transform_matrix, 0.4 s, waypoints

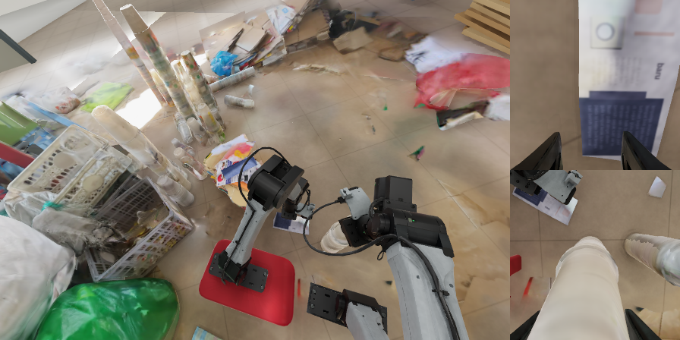R 208 -140 386, 22 15 -96, 55 -84 -1, 49. L 298 57 57, -2 2 -100, -100 -5 2, 41. Camera 35 -1 964, 43 28 -86, 29 -94 -16
right matrix: 0.807 0.549 0.217 0.208 0.528 -0.836 0.153 -0.140 0.265 -0.009 -0.964 0.386; gripper: 0.049
left matrix: 0.053 -0.998 -0.020 0.298 -0.998 -0.054 0.019 0.057 -0.020 0.019 -1.000 0.057; gripper: 0.041

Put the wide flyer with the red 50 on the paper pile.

right matrix: 0.807 0.550 0.217 0.208 0.528 -0.835 0.154 -0.140 0.266 -0.010 -0.964 0.385; gripper: 0.030
left matrix: 0.048 -0.998 -0.029 0.298 -0.999 -0.048 0.015 0.049 -0.017 0.029 -0.999 0.008
